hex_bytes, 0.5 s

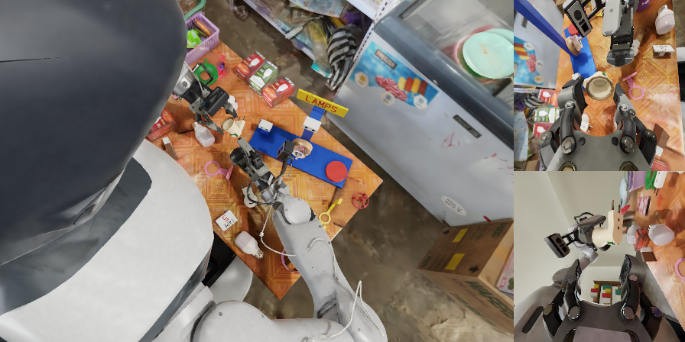R -48 735 288, -60 -13 79, -21 98 0, 73. L -81 730 353, 67 62 -40, -64 22 -73, 48. Camera 925, 1 96 28, 100 -1 0

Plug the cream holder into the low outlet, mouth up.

9298795995048B551062B76A79CA8F611478864F44
